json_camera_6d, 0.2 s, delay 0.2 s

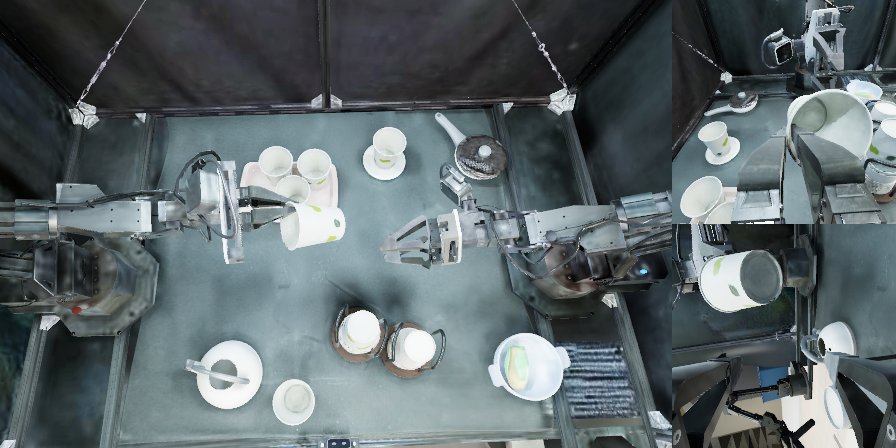R 82 44 620, -97 13 20, 24 36 90, 61. L -68 -26 609, 98 -9 20, 14 95 -28, 1. Camera 838, 1 -34 -94
{"right": {"position": [0.082, 0.044, 0.620], "rotation": [-0.042, -0.925, 0.378, 0.237, 0.358, 0.903], "gripper": 0.061}, "left": {"position": [-0.068, -0.026, 0.609], "rotation": [0.166, -0.305, -0.938, 0.143, 0.948, -0.283], "gripper": 0.001}}

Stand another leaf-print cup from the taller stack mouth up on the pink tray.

{"right": {"position": [0.057, 0.073, 0.636], "rotation": [-0.059, -0.926, 0.373, 0.757, 0.203, 0.622], "gripper": 0.061}, "left": {"position": [-0.140, -0.089, 0.664], "rotation": [0.638, -0.499, -0.587, 0.415, 0.865, -0.284], "gripper": 0.000}}
